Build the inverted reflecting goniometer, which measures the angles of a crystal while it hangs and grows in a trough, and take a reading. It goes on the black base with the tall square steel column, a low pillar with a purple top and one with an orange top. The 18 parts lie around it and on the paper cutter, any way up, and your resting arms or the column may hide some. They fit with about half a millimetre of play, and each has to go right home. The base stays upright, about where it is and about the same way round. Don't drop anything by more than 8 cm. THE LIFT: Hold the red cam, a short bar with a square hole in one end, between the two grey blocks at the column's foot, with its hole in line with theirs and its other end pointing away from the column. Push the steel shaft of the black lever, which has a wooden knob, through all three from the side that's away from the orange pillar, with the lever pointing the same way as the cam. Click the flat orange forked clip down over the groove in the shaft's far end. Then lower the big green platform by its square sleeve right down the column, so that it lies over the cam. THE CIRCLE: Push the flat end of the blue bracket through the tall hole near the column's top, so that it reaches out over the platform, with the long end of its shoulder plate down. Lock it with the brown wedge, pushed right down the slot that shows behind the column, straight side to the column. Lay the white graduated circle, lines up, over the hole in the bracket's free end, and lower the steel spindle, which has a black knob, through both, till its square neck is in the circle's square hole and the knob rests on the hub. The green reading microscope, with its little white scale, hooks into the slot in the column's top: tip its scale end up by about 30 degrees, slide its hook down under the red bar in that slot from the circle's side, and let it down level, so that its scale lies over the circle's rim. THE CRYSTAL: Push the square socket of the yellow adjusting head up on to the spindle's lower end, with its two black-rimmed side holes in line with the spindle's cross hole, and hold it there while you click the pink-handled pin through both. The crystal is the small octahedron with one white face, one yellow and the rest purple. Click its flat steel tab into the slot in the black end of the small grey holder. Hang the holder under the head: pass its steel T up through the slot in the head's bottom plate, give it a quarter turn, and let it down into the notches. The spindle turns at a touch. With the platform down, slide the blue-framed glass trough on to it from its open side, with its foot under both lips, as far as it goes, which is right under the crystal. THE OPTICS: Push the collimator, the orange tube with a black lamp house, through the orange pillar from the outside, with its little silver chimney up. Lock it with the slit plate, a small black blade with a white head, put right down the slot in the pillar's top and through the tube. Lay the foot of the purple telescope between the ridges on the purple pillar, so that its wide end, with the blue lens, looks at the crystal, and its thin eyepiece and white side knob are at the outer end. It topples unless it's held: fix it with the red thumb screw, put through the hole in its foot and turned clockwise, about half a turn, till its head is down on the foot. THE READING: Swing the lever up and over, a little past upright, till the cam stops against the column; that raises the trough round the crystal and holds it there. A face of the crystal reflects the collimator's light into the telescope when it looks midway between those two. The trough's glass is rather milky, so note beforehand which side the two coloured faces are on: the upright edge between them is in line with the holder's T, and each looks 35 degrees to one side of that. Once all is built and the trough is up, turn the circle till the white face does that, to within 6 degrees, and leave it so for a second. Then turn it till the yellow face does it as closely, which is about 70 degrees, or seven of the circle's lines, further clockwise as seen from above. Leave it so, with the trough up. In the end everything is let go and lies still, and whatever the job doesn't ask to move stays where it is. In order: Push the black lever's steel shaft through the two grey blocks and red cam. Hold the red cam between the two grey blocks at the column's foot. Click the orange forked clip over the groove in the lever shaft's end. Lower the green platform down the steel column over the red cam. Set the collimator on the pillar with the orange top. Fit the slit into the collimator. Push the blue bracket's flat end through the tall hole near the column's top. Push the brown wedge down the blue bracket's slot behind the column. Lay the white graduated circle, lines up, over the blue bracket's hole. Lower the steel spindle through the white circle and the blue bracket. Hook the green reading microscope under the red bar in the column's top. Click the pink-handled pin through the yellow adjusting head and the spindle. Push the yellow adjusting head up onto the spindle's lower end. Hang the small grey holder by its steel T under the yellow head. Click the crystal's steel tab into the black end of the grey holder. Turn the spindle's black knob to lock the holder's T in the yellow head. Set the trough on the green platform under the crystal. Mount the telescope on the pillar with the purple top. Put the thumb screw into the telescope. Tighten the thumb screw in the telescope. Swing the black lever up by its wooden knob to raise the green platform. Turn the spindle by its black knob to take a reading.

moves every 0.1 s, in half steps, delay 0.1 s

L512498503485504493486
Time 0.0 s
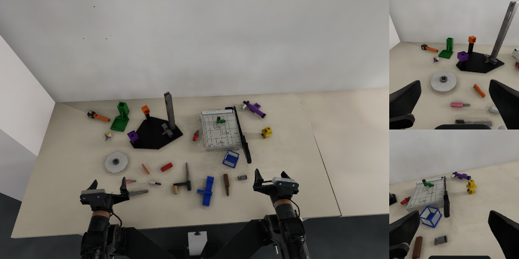C559 R576717330497535594598519496100 L426715323496534594600497506099

L522496506472506485486
L533492511462508482481
L541490513460510478487
L546494516457510478479
L548498517456510480485
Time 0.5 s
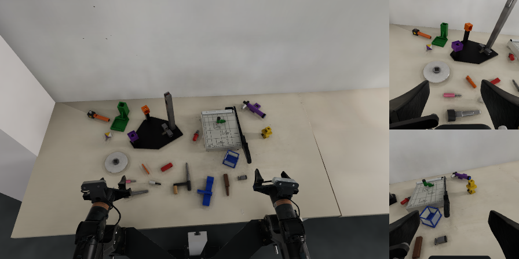C559 R576717330497535594598519496100 L431714325505556583599488502066

L550502521455508482479
L552504522454506484485
L555508522453504485483
L555512522453504488490
L559518519452504490495
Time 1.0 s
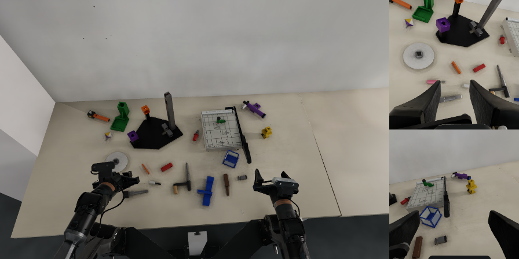C559 R576717330497535594598519496100 L441715330515578560598479502036

L563524520452504490500
L567530517451504491500
L571532515450504493500
L573538511449502495500
L575544508448502497500
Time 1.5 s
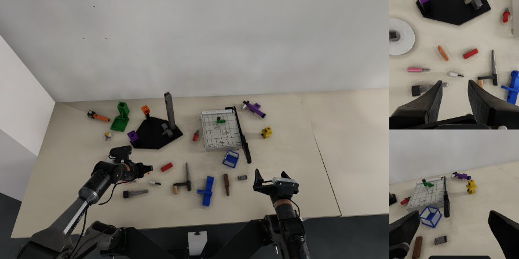C559 R576717330497535594598519496100 L452721334520593532597477506036

L576548502449502499500
L575552499451502500500
L554536496465502500500
L553538490466502503500
L558544486463502503500
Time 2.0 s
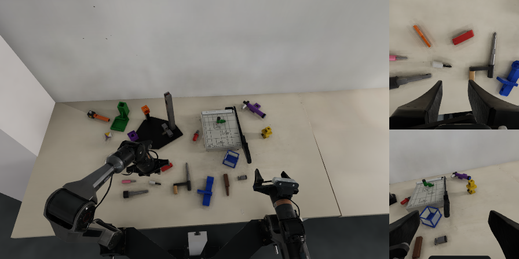C559 R576717330497535594598519496100 L466731336519598501598481511036

L551540486467500504500
L551544482466500505500
L549544481466500505500
L548544478466502505500
L542540477471500506500
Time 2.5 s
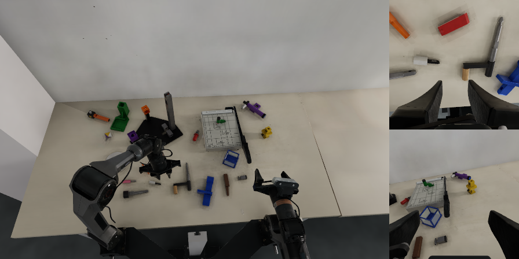C559 R576717330497535594598519496100 L475741334515597479598488513036

L535532477475500506500
L529526480481500505500
L523520481484500504500
L519516484486500503500
L517512484486500503500
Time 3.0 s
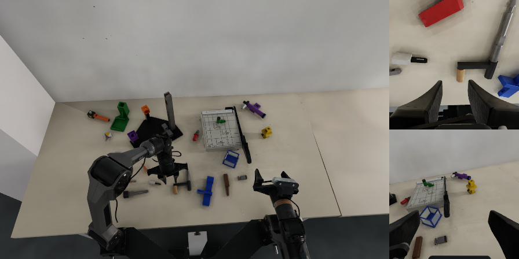C559 R576717330497535594598519496100 L480747332511594468599493514036

L517512484487500502500
L517512484487500502500
L517512484487500502500
L514506485490500501500
L510502487492498502500
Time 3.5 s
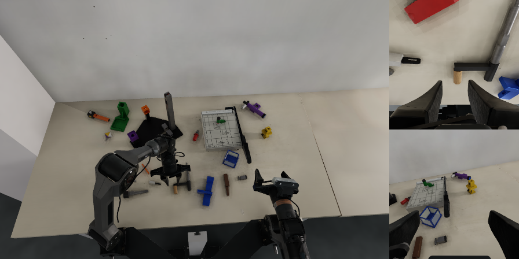C559 R576717330497535594598519496100 L482750330510592463599495513036

L507500488
L506498490
L506498490
L506498490
L506498490
L506498490
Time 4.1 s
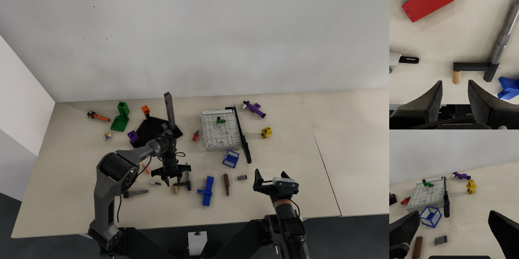C559 R576717330497535594598519496100 L483750330510592462599496514036

L505500491
L503500495
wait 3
L502514492501502498500
L506524487
L508532484503504499500
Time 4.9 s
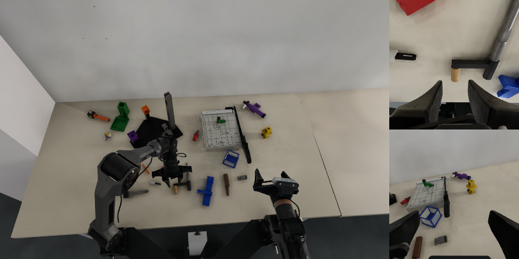C559 R576717330497535594598519496100 L483750329510591460599496515036

L505526489
L502524492
L500522493
L500522493
L500522493
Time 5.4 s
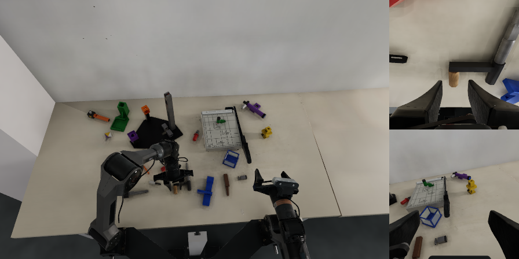C559 R576717330497535594598519496100 L485755326509591461599496514036

L500522493
L500522493
L500518493
L498512496
L497508498
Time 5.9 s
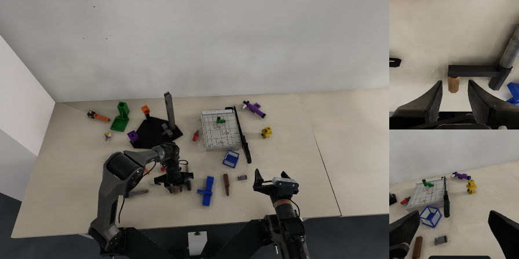C559 R576717330497535594598519496100 L485758325509591461599496514036

L498506499
L498504499
L498504499
L498504499
L498504499
L498504499
L498504499
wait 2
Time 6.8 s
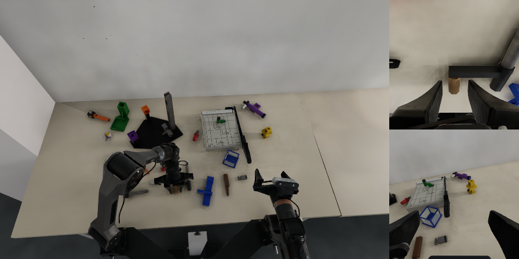C559 R576717330497535594598519496100 L485758325509592461599496513036

L500500500500500500464
L500500500500500500464
L498500499500500500480
L498500499500500500486
L500500500500500500486
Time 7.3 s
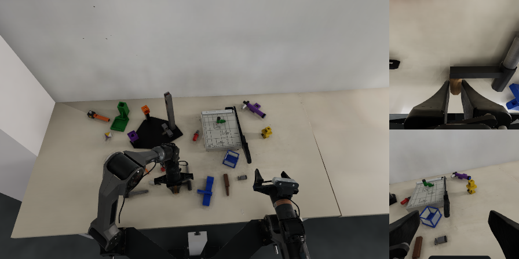C559 R576717330497535594598519496100 L485758325509592461599496513015

L500500500500500500486
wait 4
R475486510499486497485 L498478499
R448474520500470496485 L498458499
R451472519503472495492 L498460499
R443460524506470494484 L498446503503490502490
R437458527504466493485 L497436510510482503490
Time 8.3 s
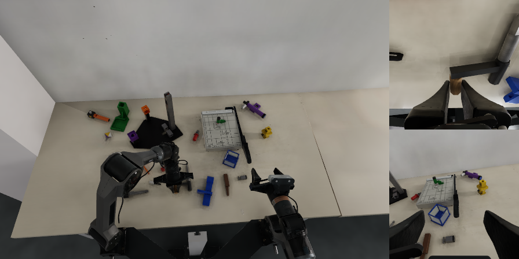C559 R569715333485536592598518509078 L485754324510592461599495514015

R443462524506472494492 L497442510510482503490
R438462525508470495481 L494448510512478503490
R430464527507468492482 L492454509512472503490
R435466526507470492491 L492460509512474503490
R431466526509470494483 L493462512513472501490
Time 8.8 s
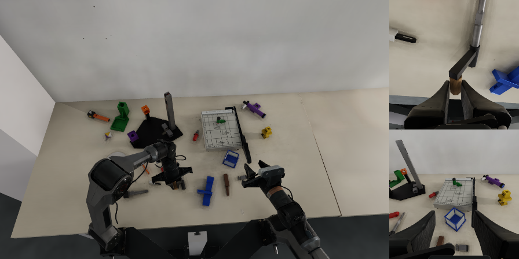C559 R557710337466536587594514531053 L485744326515594470595495530015

R423470526509470494484 L492462514516470500490
R424474524510470492492 L492464514516470500490
R418476523512470491500 L492464516515470498490
R414480522512470491500 L494462517516470496490
R410482520512470491500 L495462516516470496490
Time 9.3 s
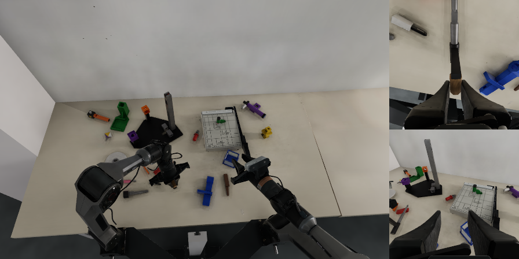C559 R542707341450536579586508551037 L484738327520596481588491546015

R410488518512474491500 L492462516515468495490
R409494515513474489500 L491462515515468495490
R409500515513476489500 L491462515515468495490
R437496511511484493500 L493470515512478496490
R436500505511484493500 L493470515512478496490
